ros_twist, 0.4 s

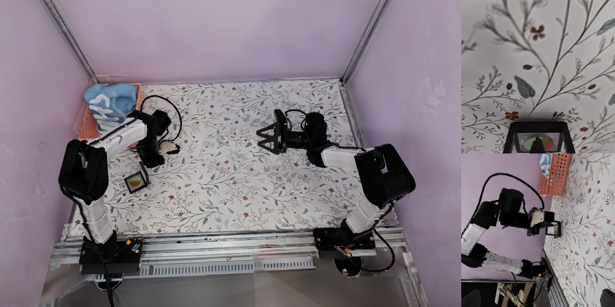R 328 -123 182, 18 98 -12, 15 -15 -98, 94. L 300 277 65, -9 15 -98, -89 -46 1, 0. Camera -180 9 995, 49 -3 -87, -5 -100 0

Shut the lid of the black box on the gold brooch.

right_twist: {linear: {x: 0.000, y: 0.000, z: 0.000}, angular: {x: 0.00, y: 0.00, z: 0.00}}
right_gripper: {position: 0.094}
left_twist: {linear: {x: 0.000, y: 0.001, z: -0.001}, angular: {x: -0.01, y: 0.00, z: 0.01}}
left_gripper: {position: 0.000}
